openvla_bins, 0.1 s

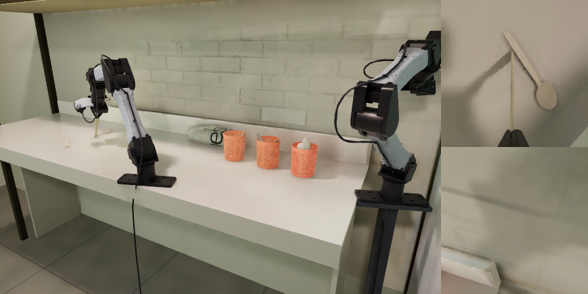R 607 -185 1045, 16 23 96, 98 6 -18, 98. L -591 -148 1492, -32 64 70, -49 -74 46, 1. Camera 478, -1 -94 -33

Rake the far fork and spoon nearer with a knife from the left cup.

128 128 128 128 128 128 255 119 127 134 131 126 130 0
